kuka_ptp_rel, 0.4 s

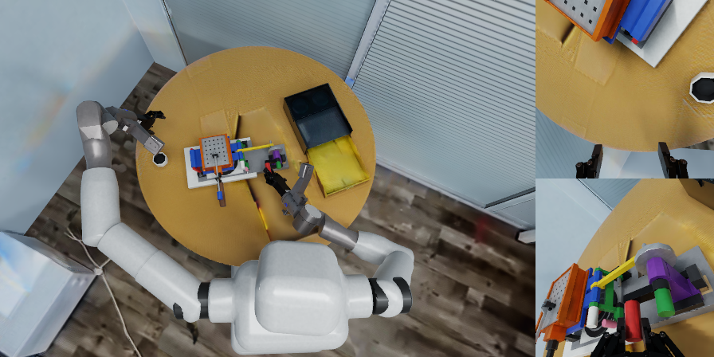R joints 21 31 -64 -113 79 -11 -43, 437 39 98, 80 48 -36, 11 -70 -70, 19. L joints -97 53 100 -42 2 -56 -58, 587 440 206, 36 -27 -89, -62 65 -44, 65. Camera 38 52 1227, 31 -1 -95, -2 -100 0

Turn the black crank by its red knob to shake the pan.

R: PTP_REL {A1 1.01, A2 3.36, A3 2.52, A4 -4.41, A5 3.16, A6 2.05, A7 -1.51}
R: GRIP(12.4)
L: GRIP(65.0)
